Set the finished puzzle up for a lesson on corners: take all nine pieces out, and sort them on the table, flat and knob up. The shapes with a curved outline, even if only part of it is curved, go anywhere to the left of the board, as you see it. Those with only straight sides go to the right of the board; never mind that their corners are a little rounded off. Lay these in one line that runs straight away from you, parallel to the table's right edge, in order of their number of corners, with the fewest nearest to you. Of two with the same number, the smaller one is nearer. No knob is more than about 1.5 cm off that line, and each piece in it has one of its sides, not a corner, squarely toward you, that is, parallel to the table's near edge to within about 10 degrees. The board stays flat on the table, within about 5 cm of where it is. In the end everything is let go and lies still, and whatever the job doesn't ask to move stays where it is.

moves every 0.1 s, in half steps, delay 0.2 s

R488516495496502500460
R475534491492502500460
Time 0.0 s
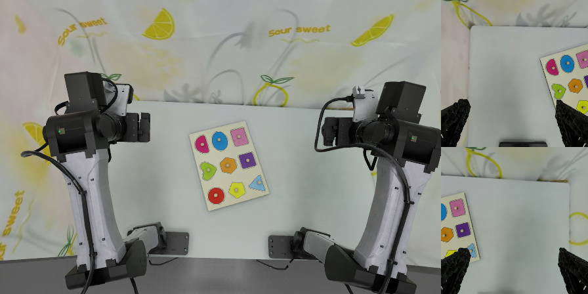C568 R580651324501588547600499500094 L444650326503589546600499496094

R461554484488504501467
R455554481488508501487
R461540482494512500493
R463540484494514500500
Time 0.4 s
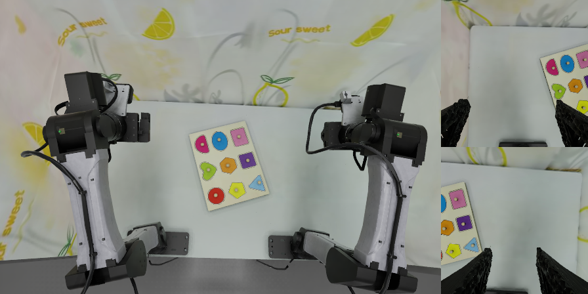C568 R575659322498592539600501502046 L444650326503589546600499496094

R461546484494516498500
R455554481492516498500
R471536488496514498500
R473534490496516500500
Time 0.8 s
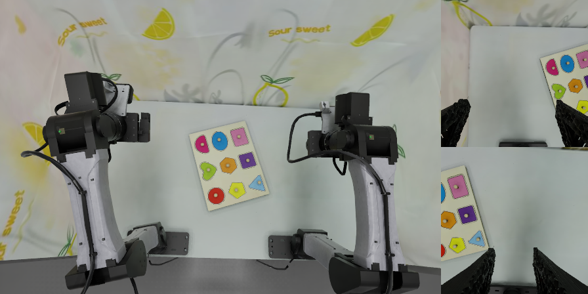C568 R567669319499595531600501500042 L444650326503589546600499496094

R469538490496516500500
R457556481490514501500
R469540486494514500500
R471540488494514500500
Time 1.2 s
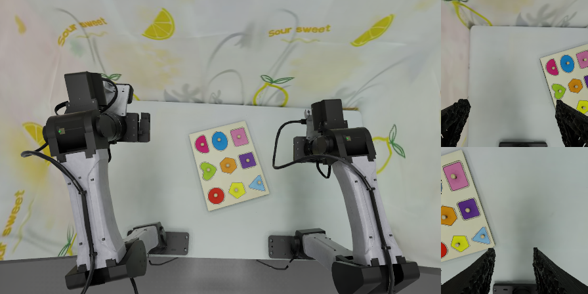C568 R561677316500597524600501497042 L444650326503589546600499496094

R465546490492516498500
R455564483486514499500
R467550488488512499500
R469552488488514499500
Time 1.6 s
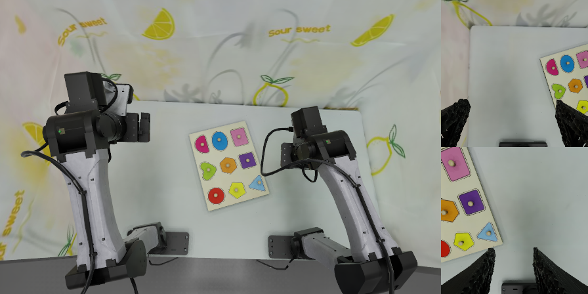C568 R554685314500598519600502494042 L444650326503589546600499496094

R465552488488514501500
R455568481484514499500
R467552484488512501500
R463552484488512501500
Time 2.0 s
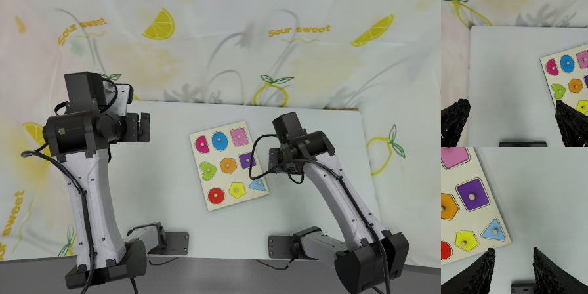C568 R548694311500599511600501491042 L444650326503589546600499496094

R461550484488512503500
R455556481484512503500
R461554480484512503500
R467542482486512503500
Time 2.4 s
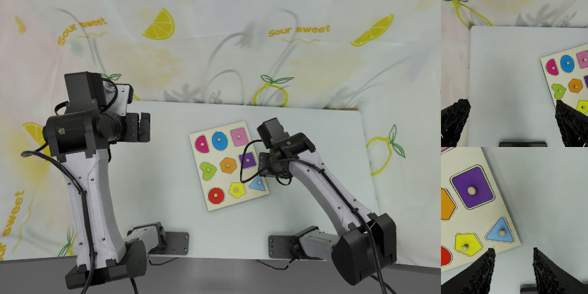C568 R542703310501600506599499489042 L444650326503589546600499496094

R473532484488510503500
R481528485492508502500
R487526485492506502500
R491526485494504500500
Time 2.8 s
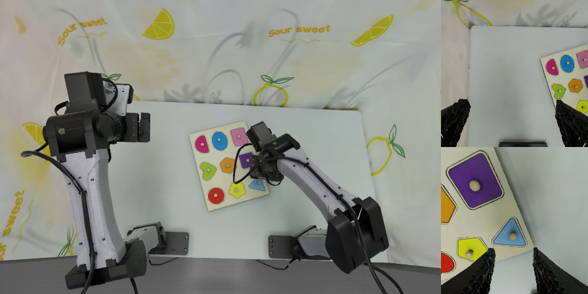C568 R538709309501600501599499485042 L444650326503589546600499496094

R491524485494502500500
R493524484494502500500
R497522486494504500500
R497522488494504500500
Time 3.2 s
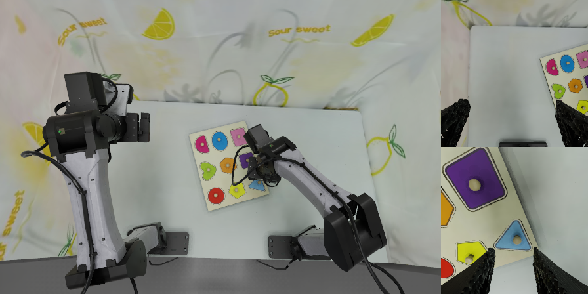C568 R537713309500600501599500485042 L444650326503589546600499496094

R497518486492502500500
R499512486492502500500
R499508486492502498500
R501506484494502498500
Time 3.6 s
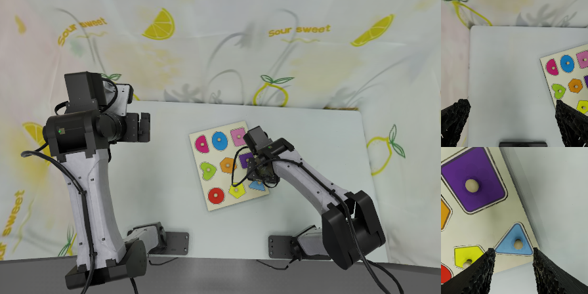C568 R536715309500600501599500484042 L444650326503589546600499496094

R501506484492502498500
R501506484492502498500
R501504484492502498500
R501504484494502498500
R501504484492502498500
R501504484492502498500
R501504484492502498500
R501504484492502498500
R501504484492502498500
R501504484494502498500
R501502486494502498500
R503502486
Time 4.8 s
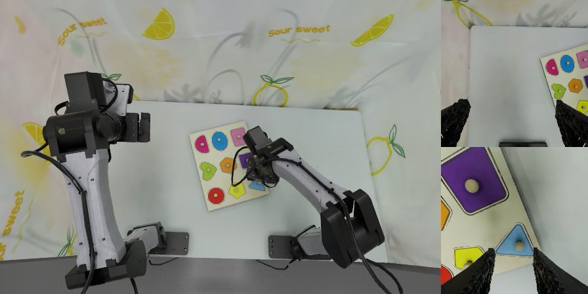C568 R536716309499600501599501484042 L444650326503589546600499496094

R505502488
R505502488
R505502488
R505502488
R505502488
R505502488
R505502488
R503502490
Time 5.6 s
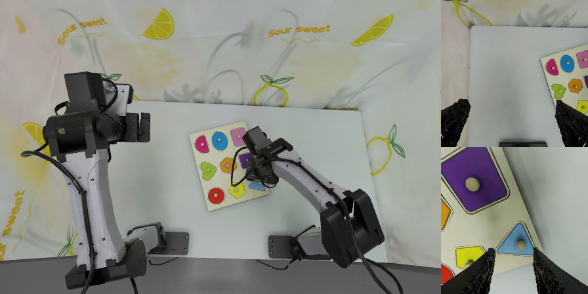C568 R536716308499600500599501483042 L444650326503589546600499496094

R504500494
hold
hold
hold
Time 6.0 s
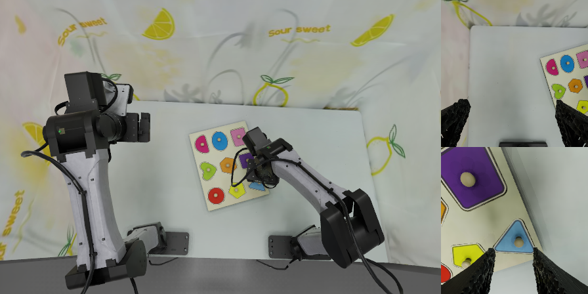C568 R536716307500600499599500483042 L444650326503589546600499496094

hold
R504514494
R505528488
R503540490
R496538502506500504500
R487532517510500505500
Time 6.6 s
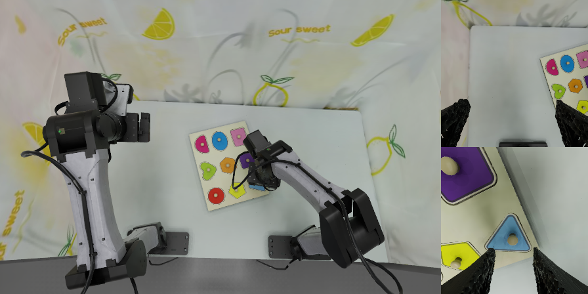C568 R538719304502600494599497483042 L444650326503589546600499496094

R485526523512500507500
R484524525512500507500
R486526525510500505500
R487524523510500505467
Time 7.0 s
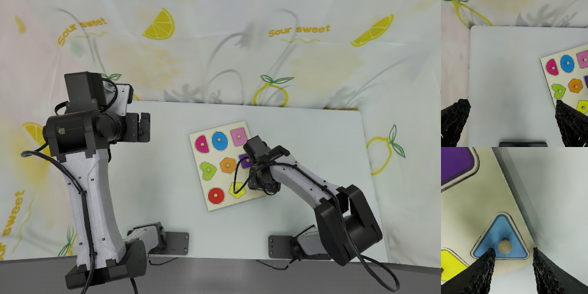C568 R539723302503600493599496483042 L444650326503589546600499496094

R487524523510500505467
R497524520510500501483
R501524514508500500500
R501524514506500500500
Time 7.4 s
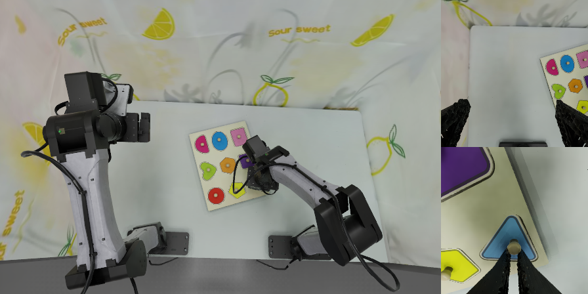C568 R537723303499600494599500484010 L444650326503589546600499496094

R501524514506500500500
R501504514506500500491 L510516503496498500460
R501482514506500500491 L523534509492496500460
R503466514508500500492 L535556514488492499466
R503450514508500500492 L543566519486488499486
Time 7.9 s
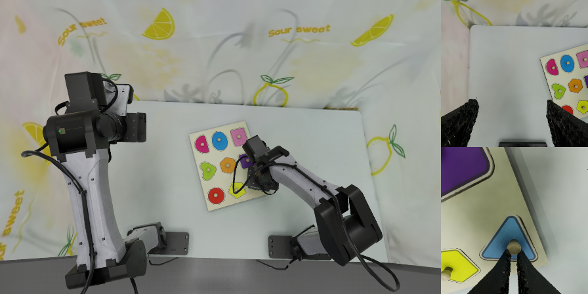C568 R537723303500600494599500484009 L445651326503589545600499496065

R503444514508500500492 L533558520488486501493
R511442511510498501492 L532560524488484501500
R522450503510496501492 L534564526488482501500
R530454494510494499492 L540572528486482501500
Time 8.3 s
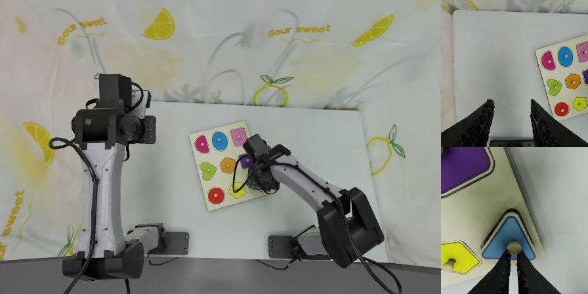C568 R537720302500600494599499484009 L452661327504593536600497497042

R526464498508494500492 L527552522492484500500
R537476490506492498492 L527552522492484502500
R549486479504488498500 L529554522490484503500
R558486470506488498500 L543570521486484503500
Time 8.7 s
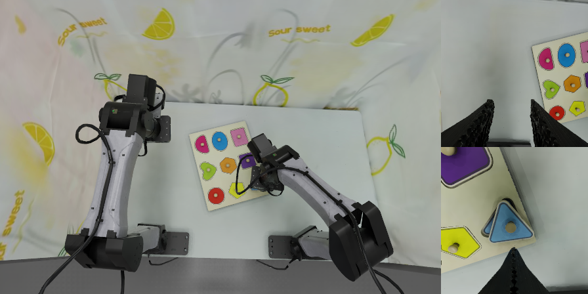C568 R539715301499600496599501485000 L459671330503596529600497502042

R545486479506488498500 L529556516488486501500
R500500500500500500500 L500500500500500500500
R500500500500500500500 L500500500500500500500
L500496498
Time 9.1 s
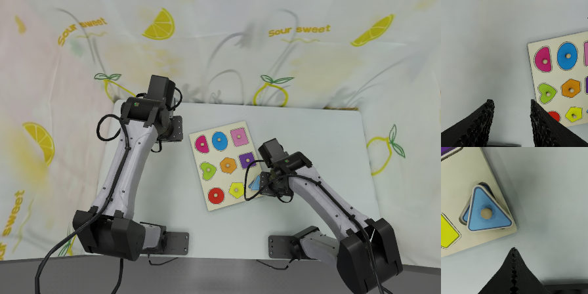C568 R545714296499600495599501487000 L465680332502598522600497506042

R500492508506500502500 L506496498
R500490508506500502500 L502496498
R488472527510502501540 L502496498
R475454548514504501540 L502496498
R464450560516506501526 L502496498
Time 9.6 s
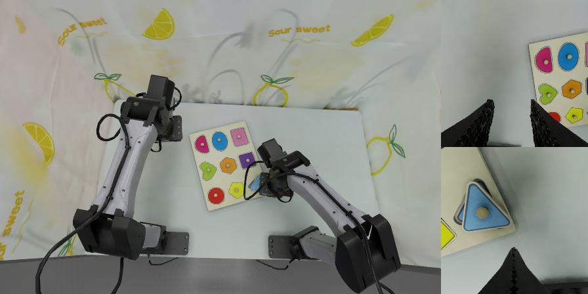C568 R545715295500600493599499487008 L464680332501598522600497506042

R464458562516506501500 L502496498
R475474548512508499500 L502496498
R488482533510506497500 L502496498
R494492528510504497500 L502496498
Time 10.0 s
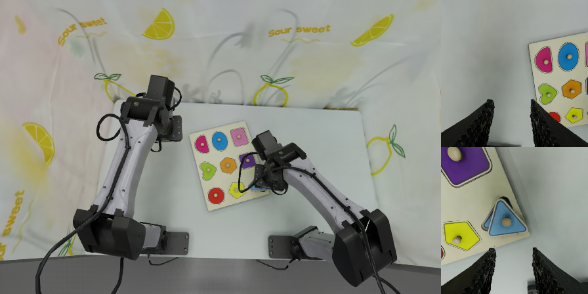C568 R540710302498600497599502485041 L464680332501598522600497506042

R496498526510502497500 L502496498
R496504526510502497500 L502496498
R496506528512500497500 L500496498
R496508530514500499500 L500496498
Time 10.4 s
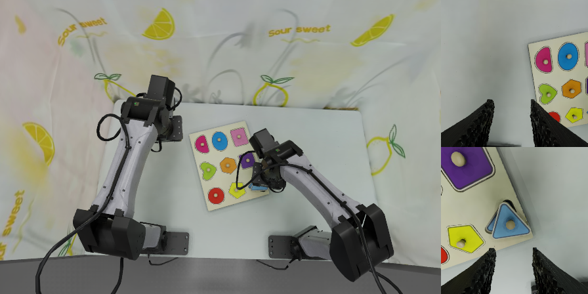C568 R539711302498600496599501483041 L464680332502598522600497506042

R496512530514500499500 L500496498
R498516526512500499500 L500496498
R498512526512500499500 L500496498
R498506526514500499500 L498496498
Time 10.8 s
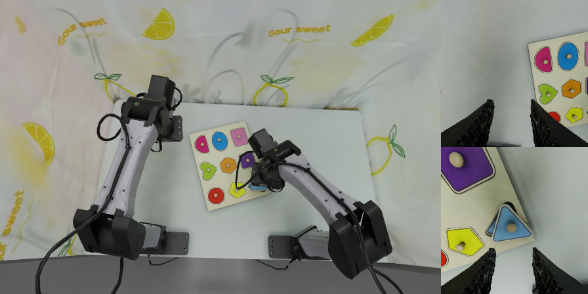C568 R539713303499600495599501483041 L465680332502598522600497506042

R498500526514500499500 L498496498
R497500524512500499500 L498496498
R499500524512500499500 L498496498
R499500524512500499500
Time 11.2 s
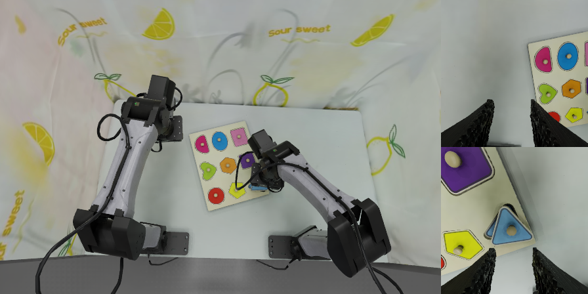C568 R539714303499600495599501483041 L465680332502598522600497506042

R499500524512500499500
R499500524512500499500
R499500524512500499500
R499498520510500499500
R501498514508500500500
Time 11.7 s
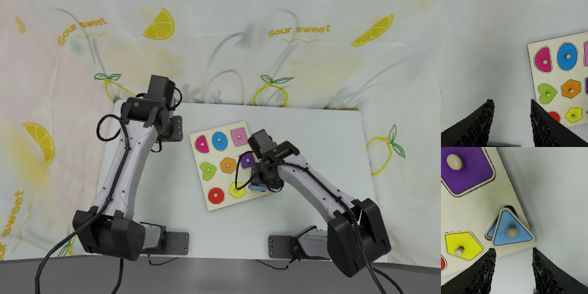C568 R538714304499600497599501483041 L465680332502598522600497506042

R501498510
R500498506
R500498504
R500498504
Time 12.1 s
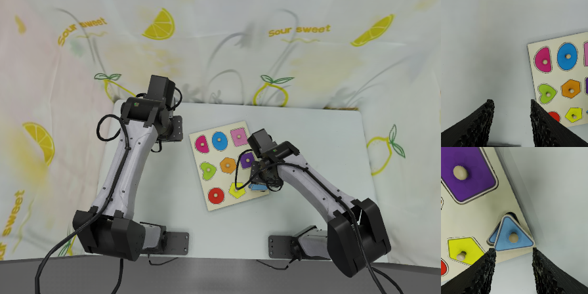C568 R538714305499600500599501483041 L465680332502597522600497506042

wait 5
R500512502
R498526500
R498536498
R496538502
R494534504
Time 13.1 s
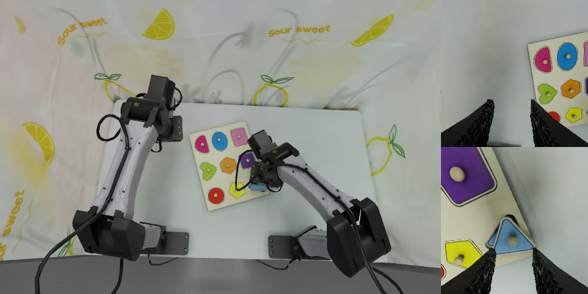C568 R539716305499600500599501483041 L465680332502597522600497506042

R492528506
R492526506
R494526504
R494518502500500500468
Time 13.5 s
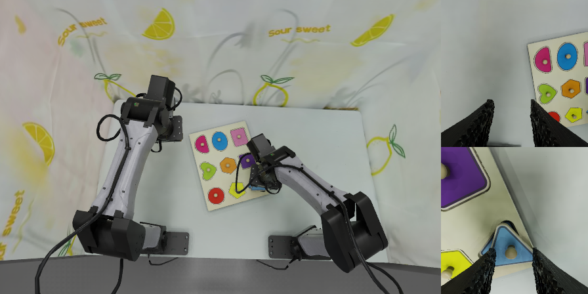C568 R539721305499600500599501483041 L465680332502597522600497506042

R496512500500500500468
R494514498498500500483
R496514496
R498514494
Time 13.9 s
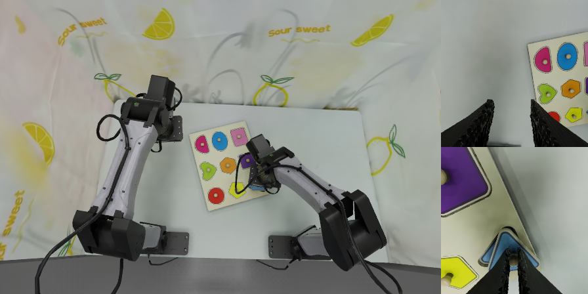C568 R539722306500600502599501483010 L465680332502597522600497506042

R498514494
R498488494496500500491 L508508503498498500500
R498464494496500500491 L514518507496496500500
R498440496498500502492 L525536510492494500500
R500416494498500502492 L533552516486492501500
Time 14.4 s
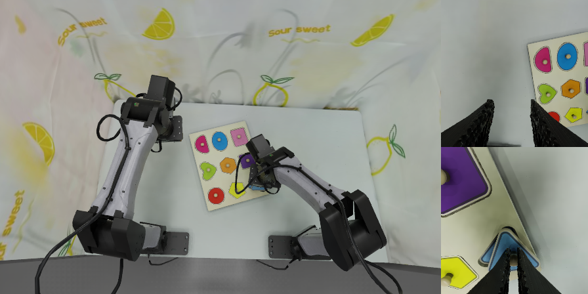C568 R539722306500600502599501483010 L465680332502597522600497506042

R519416479500502502492 L539572522482488501500
R540428459 L542580527482486501500
R562452436494504498492 L542576529486486501500
R578472427490504497492 L540572528488486501500
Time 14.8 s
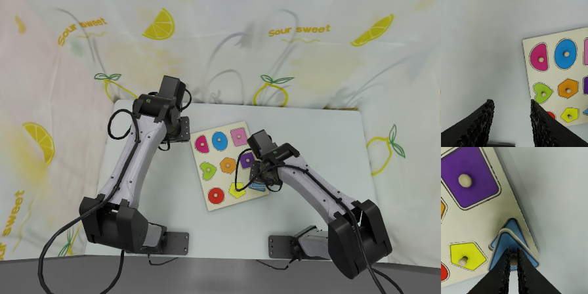C568 R539713306498600504599503483010 L470686333502599515600497508042

R572488427488502497492 L532560524490486501500
R570496428488500497492 L532562524490486501500
R570496428490498499492 L534562524488486501500
R562496432492498498492 L534558524490488501500
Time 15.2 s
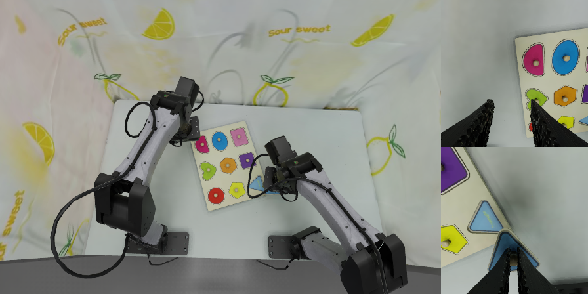C568 R548709299498600505598503478010 L475694335501600509599498513042

R560502432492496498492 L536560524490490501500
R554510437492494498492 L535558520490490499500
R547512443490496501492 L531550518490490499500
R537506452492494500492 L527548514490492499500
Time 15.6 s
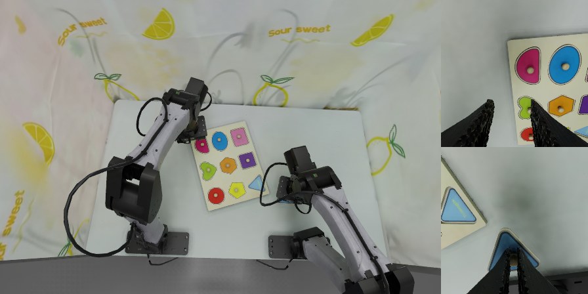C568 R558709292499600505597502475010 L480701338500600504598500518042

R529502458492492500492 L525544512492492498500
R520512463492492502492 L523546509492494498500
R510520469492492502492 L520548507494496498500
R503524476492492502492 L518548505494498498500
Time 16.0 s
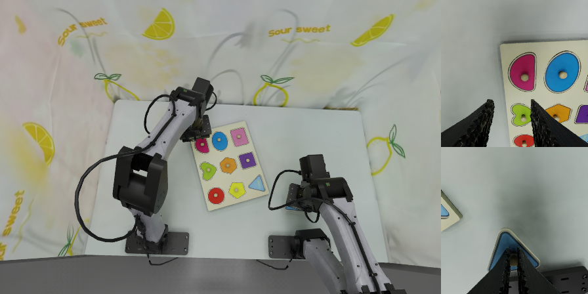C568 R565711287500600504596501473010 L482705340499600502598501521042

R499518486496494504492 L516544503494498498500
R500510496502496504492 L512542497492498498500
R498508502504496504492 L510544493492498498500
R496510504504496504492 L507546492492498498500
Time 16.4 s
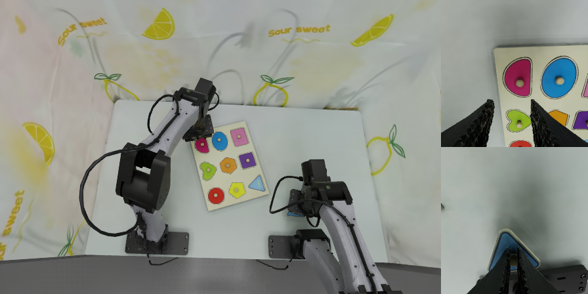C568 R566714282500600499597500475010 L484707342499600503598500522042

R496514504504496504492 L507552490490500501500
R496514504504496504492 L505556486488500501500
R496508506504498504492 L503554482488500501500
R497502508504498504492 L503550480488500501500
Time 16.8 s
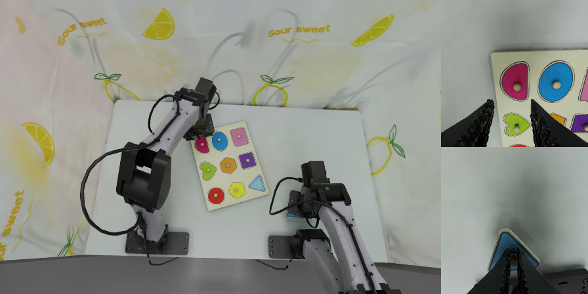C568 R567717282500600500597500475010 L485708343500600505598499522042

R496498506 L503544480488500501500
R496498504 L503542482488500501500
R496498502 L503540482488500501500
R496498502 L503540480488500501500
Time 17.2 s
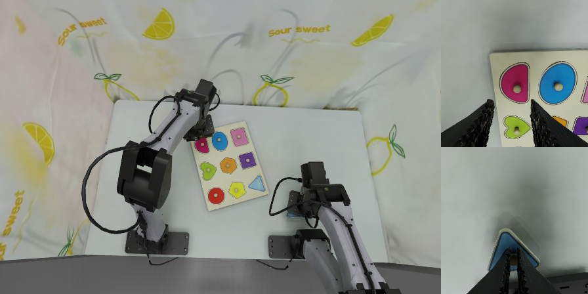C568 R567718282500600500597500475010 L485709343500600505598499522042

R496498502 L503540480488500501500
R496498502 L503540480488500501500
R496498502 L503540480488500501500
R496498502 L503540480486500501500
R496498502 L503536482488500501500
R496498502 L503524488492498500500
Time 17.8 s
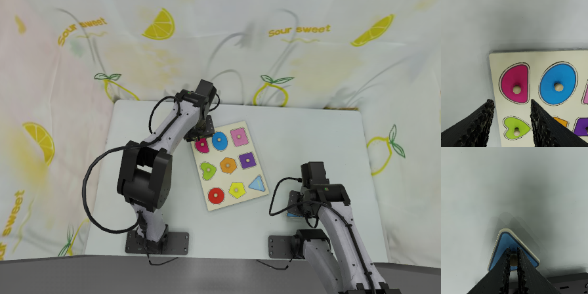C568 R567718282500600500597500476010 L485711343500600504598499522042

R496498502 L502514492
R496498502 L502512494
R496498502 L502512494
R496498502 L502512494
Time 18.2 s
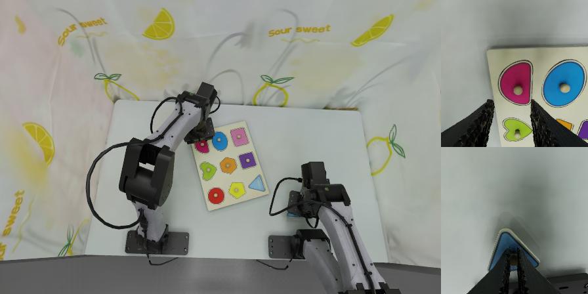C568 R567718282500600501597500476010 L485713342499600501597500522042

R496498502 L502512494
R496500502 L502512494
L500512494
L500510494
L500510494
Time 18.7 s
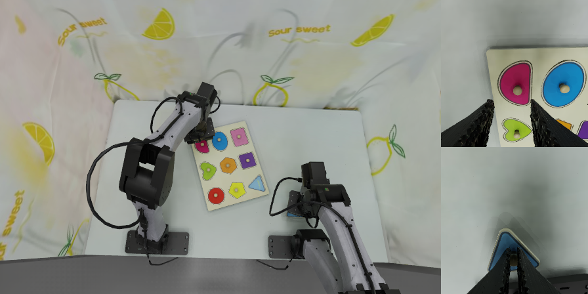C568 R566717283500600501597501476010 L485713342500600501597500523042

L500510494
L500510494
L500510494
L500508494
L500506496
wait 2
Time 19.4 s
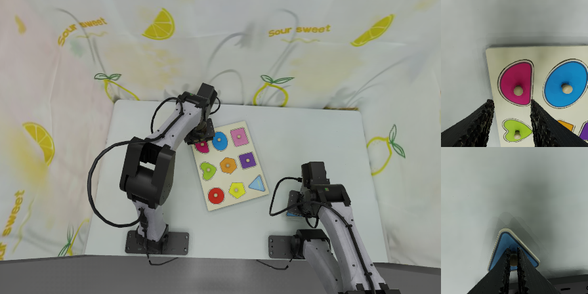C568 R566717283499600501597501476010 L485714341499600500597501523042

hold
L506514500
L512528499
R502512500502498500492 L514538499
R504524502504496502492 L514540501
R506532504506494502492 L508530505
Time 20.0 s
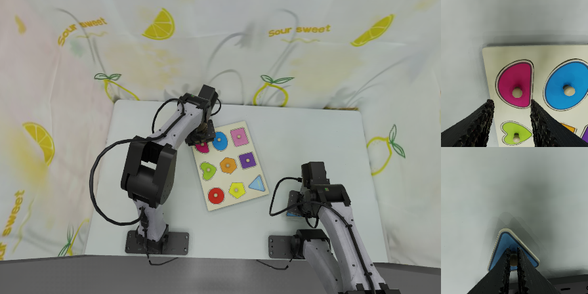C568 R566718283499600501597501476010 L486717340499600499597501523042

R504530508506494502492 L504524508
R501524512508494500492 L502520508
R501520514506496500492 L502520506
R501514512 L502526504
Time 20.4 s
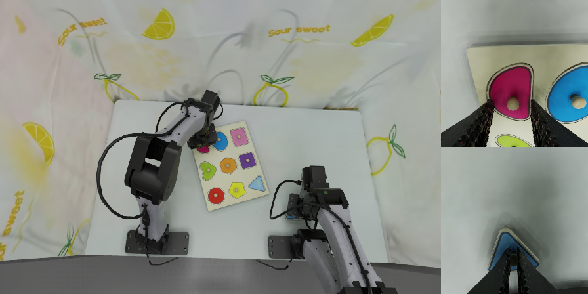C568 R567723282499600502597502477010 L487722340499600498597501523042

R501510510 L500536502
R500506506502498500515 L500536502500500500467
R500504504500498500515 L500534502500500500467
R500504504500498500512 L498534498498500502482
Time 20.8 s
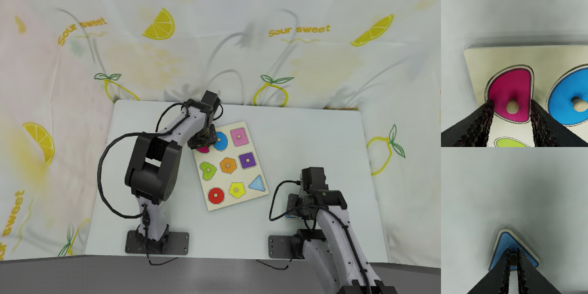C568 R567724282499600504598502478010 L487723340500600499597501523034

R502504500 L500532496
R504504500 L500532496
R504504500 L500532496
R504484500 L500496496498500500490
R504466500 L500458496498500500490
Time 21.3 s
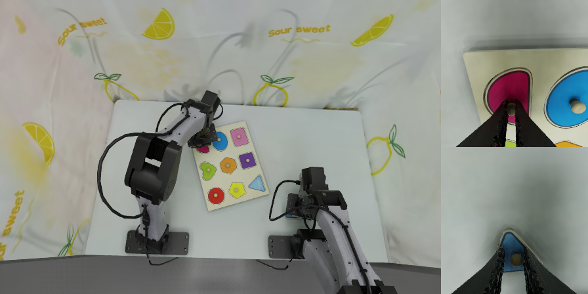C568 R567724283498600505598503478023 L487723341500600500597500523010

R500436504500498498519 L498432496498500500491
R498410508500498498519 L496406498
R481414521496496498510 L480402499
R464434528490494497500 L464406494
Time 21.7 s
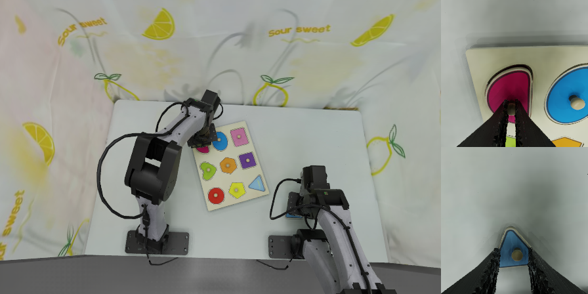C568 R567720285498600507598504479037 L487721340499600498597501523010

R465460518488496497500 L463420490
R462478528488500497500 L451434493
R458484541492502497500 L448444495
R446482559496498496500 L441450494504506500491
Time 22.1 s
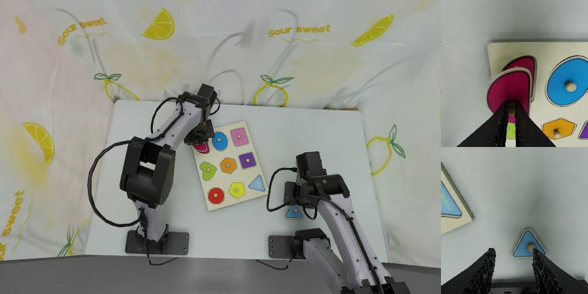C568 R561711290496600506599504485042 L484714340499600497597501524010

R459484553 L453458489504506500491
R458484563504502498500 L451466481502506500491
R452486569506502498500 L449470479500506500491
R441488582504498498500 L439470482
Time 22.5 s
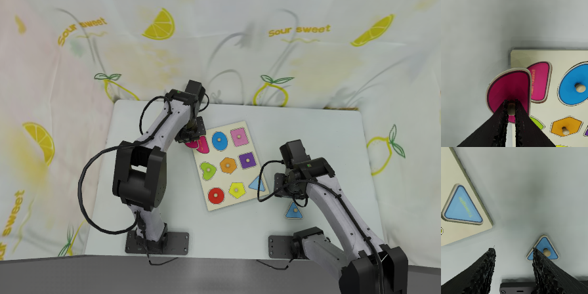C568 R554710296497600500599503488042 L477711340500600499597501525010

R454490567506500498500 L451468487504506500491
R454490567506500498500 L453470485504508500491
R450492567504498498500 L451472487504508500491
R439492580504494496500 L441476488504506500491
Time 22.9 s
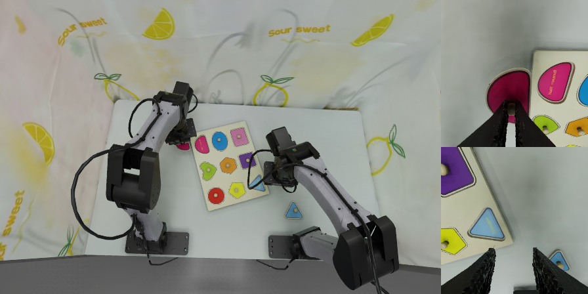C568 R547710305497600500599503490042 L470711339500600497597501525010

R452494563504496496500 L453474491506506500491
R452494563504496498500 L455478491506506500491
R454496561 L456480495508508500491
R452498561502496496500 L454482497510506499491
